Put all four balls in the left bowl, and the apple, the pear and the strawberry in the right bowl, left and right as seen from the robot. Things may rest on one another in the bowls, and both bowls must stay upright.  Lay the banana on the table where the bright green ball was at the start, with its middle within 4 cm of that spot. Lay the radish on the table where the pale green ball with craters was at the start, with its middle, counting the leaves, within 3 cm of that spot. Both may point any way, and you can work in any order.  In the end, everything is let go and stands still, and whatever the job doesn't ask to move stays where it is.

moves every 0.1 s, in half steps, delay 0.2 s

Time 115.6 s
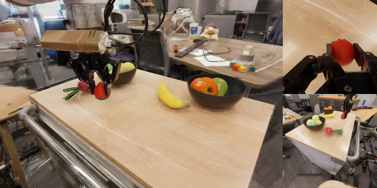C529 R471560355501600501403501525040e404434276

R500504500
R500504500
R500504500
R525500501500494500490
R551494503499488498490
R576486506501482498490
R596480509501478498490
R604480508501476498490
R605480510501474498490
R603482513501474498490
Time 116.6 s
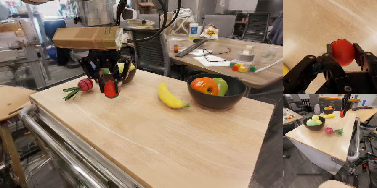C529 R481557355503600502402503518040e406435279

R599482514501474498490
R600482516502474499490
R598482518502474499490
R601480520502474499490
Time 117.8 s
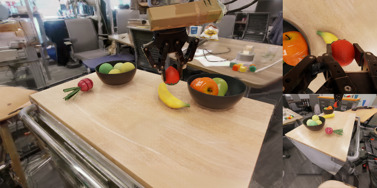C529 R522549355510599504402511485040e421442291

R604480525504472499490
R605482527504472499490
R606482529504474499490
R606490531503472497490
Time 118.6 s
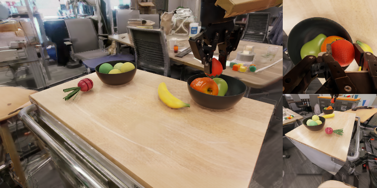C529 R551545355514599505409514462040e437454299

R567564533505474496490
R546550533506480498490
R534548532508486498490
R526542532508490498490
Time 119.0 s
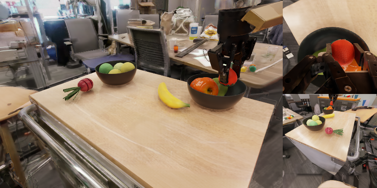C529 R560554355513599505413514453040e445461301

R519538530507492496490
R516530529507492496490
R516524529509494495490
R513520525510494497490
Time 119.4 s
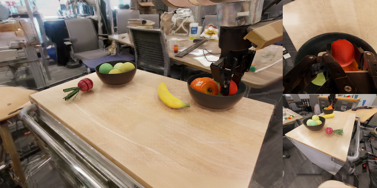C529 R561561356513599505414514452040e448465303

R513518523510494497490
R513516523508494498490
R511514524507494496490
R511514524507494496490
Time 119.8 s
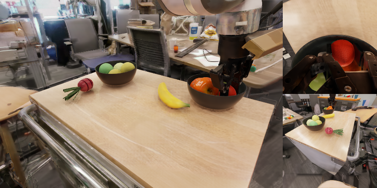C529 R562565356513599505414514451040e449467303

R511514524507494496490
R508510523508494498490
R508506523508494498514
R508500521508494498512
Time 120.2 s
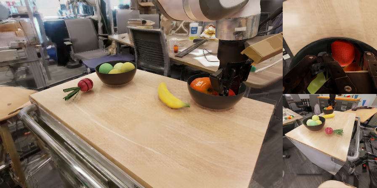C529 R562567356513599505414514451040e449468304

R510498520508494498512
R510498520508494498507
R510498520508494498500
R509498518507496496500
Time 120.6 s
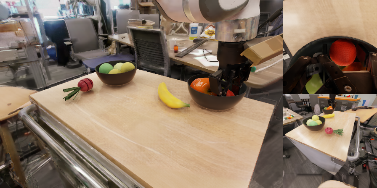C529 R562568357513599506414514451052e450468304

R508498514505498496500
R505498509
R502500506
hold
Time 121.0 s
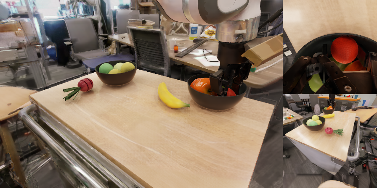C529 R563568359514599509415517450052e450468304

hold
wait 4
R495476497
R493452496
R486428494
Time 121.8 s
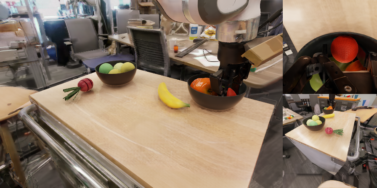C529 R563568359515598509415517450052e450468304

R474412489
R455408488496506507500
R439410490494510510500
R422428497493516512500
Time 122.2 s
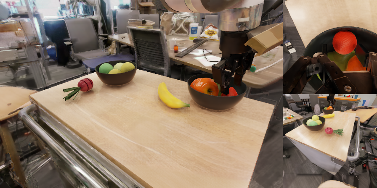C529 R563558360516598511416519450052e448465303

R411446500491518513500
R401470501489520511500
R396486500489520511500
R396500498487520512505
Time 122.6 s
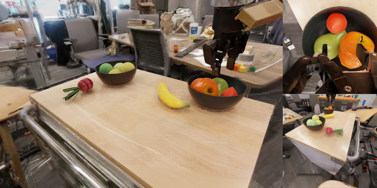C529 R555549365511599511412515455052e443460302

R395506496486520510505
R397512495486520510507
R399514495486520510500
R399514495486522510506
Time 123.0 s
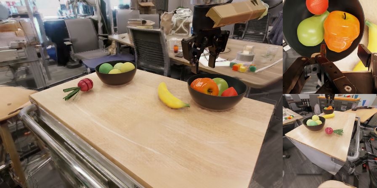C529 R542550371507599508408509462057e438457303

R404512491488520508500
R425506484489516505500
R434502481489514505500
R442500479488514503500
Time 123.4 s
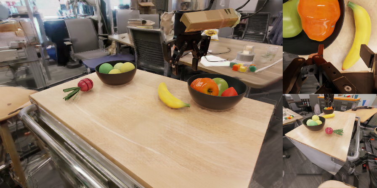C529 R530554375502600506405504469064e435455305

R447500480488512503500
R449500479490510503500
R454498477490508503500
R460496476490508501500
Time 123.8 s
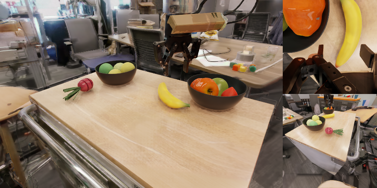C529 R525555377501600505404502473064e433454305

R462496475490508501500
R463496477490508501500
R463496477490508501500
R463496477490508501500
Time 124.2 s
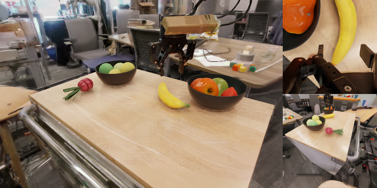C529 R522556378500600504403501475064e432453305

R468494476492506500500
R474492472492504500500
R477490471492504500500
R479490470492504500500
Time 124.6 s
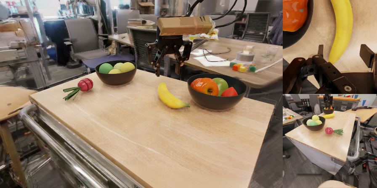C529 R520557379499600503403500476064e431453306

R479492470492504500500
R479492470492504500500
R480492474494504500500
R485492483
R491494490
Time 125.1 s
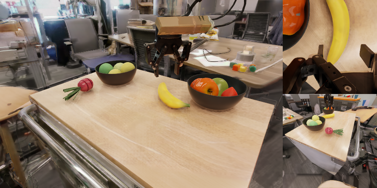C529 R519556376499600501403499477064e430452305

R497498497
hold
R502504501
R505504503
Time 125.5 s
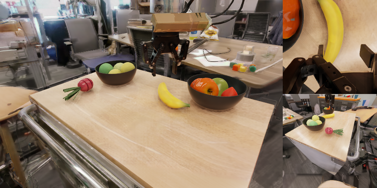C529 R517555375499600500402499478064e429450303

R505504503
R505502505
R505502505
R505502505
R505502505
R505502505
R507522496500498500500
R511542489
R511564489
R513580488502496499500
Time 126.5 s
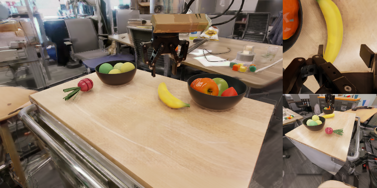C529 R517557374499600499402499478064e429451304

R509582489
R508578492
R505560496
R504544499504496499500
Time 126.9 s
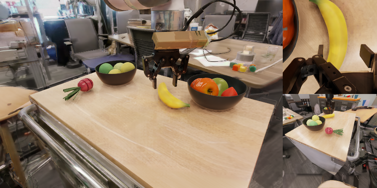C529 R518568373499600498402499478064e432454306

R502528501504496501500
R502518499506496500500
R502510499506496500460
R504506499506496500460
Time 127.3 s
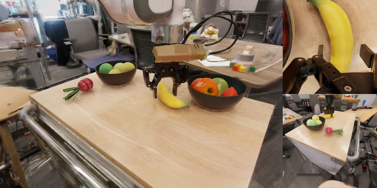C529 R518574373499600497402499478064e433456308

R502504499504496501460
R502504499504496501460
R502504499504496501460
R501504498504496501466
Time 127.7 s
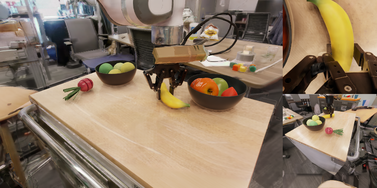C529 R518574373500600498402499478033e433456308

R501504498504498501467
R499504498504500501467
R498504499502500501467
R495504497
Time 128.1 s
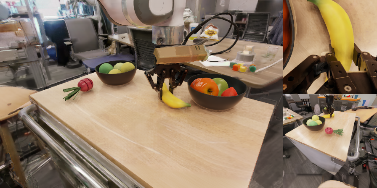C529 R519574373500600499403500476032e434456308

R493504498
R493504498
R493504498
R493488498
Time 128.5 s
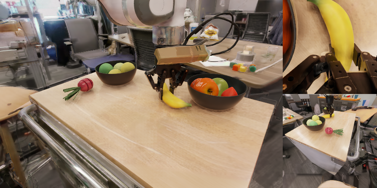C529 R519574373500600499403500476032e434456308

R493470498
R488450501501506502490
R483432507501510502490
R471420514501516502490
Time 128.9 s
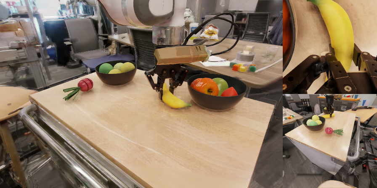C529 R519574373500600500403500476032e433455307

R460416519498520501490
R465434516498518501490
R474452509496512501490
R484470500496508501490
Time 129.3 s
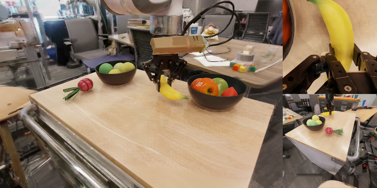C529 R516565376499600502402500482032e431453305

R493478496496508499490
R495480497496506499490
R496478499496506499490
R498478499496504499490
